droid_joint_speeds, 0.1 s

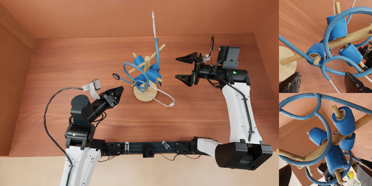R joints -6 81 76 -49 -65 68, 330 -132 326, 34 88 -34, -57 -10 -82, 80. L joints -8 39 38 -21 32 -49, 247 130 296, 72 -62 -30, -13 -55 83, 52. Camera 26 32 905, 32 1 -95, -2 -100 -2

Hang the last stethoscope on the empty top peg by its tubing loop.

[0.00, 0.00, 0.00, 0.00, 0.00, 0.00, 0.15, 0.11, -0.08, 0.02, -0.18, 0.01, 0.04, 0.15]
